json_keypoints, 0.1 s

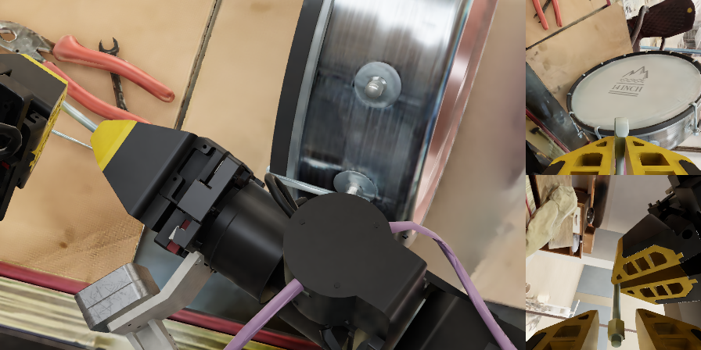R 203 54 374, 50 86 -2, -20 14 97, 25. L 225 104 381, 65 -33 -68, 59 -34 73, 6. Camera -60 -81 1035, 36 6 -93, 11 -99 -2
{"right": {"points": [142.8, -49.5, 376.5, 207.5, 51.2, 352.5, 198.5, 57.3, 396.1]}, "left": {"points": [147.2, 144.1, 462.7, 232.6, 99.5, 390.0, 217.1, 108.5, 371.0]}}

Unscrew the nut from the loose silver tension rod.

{"right": {"points": [142.7, -49.5, 376.4, 205.1, 52.8, 364.4, 201.1, 55.6, 383.8]}, "left": {"points": [147.2, 144.2, 462.6, 230.9, 100.8, 387.8, 219.1, 107.6, 373.2]}}
